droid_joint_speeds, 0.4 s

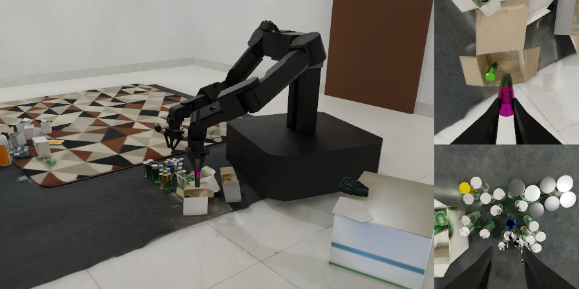R joints -34 20 43 -67 -39 -12 70, 509 -174 177, 21 8 -97, 26 -96 -3, 36. L joints 66 -24 -99 57 23 -58 -29, 485 174 191, 2 0 -100, -93 36 -2, 17. Camera 954 1681 879, -33 -88 -34, -94 35 0

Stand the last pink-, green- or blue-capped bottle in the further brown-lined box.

[-0.04, -0.15, 0.01, 0.45, 0.05, -0.05, -0.15, 0.63, -0.01, 0.03, -0.01, -0.04, -0.03, 0.01, 0.04, 0.89]
